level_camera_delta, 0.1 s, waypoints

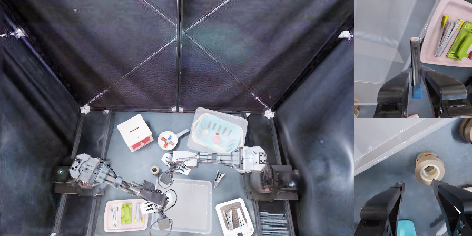R 12 1160 270, 0 100 0, -85 0 52, 38. L -106 1157 91, -22 97 -1, -90 -21 -37, 12. Camera 1250, 1 90 44, 100 -1 0

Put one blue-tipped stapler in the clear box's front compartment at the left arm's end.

R500499500500499500499 L526493476495524502488
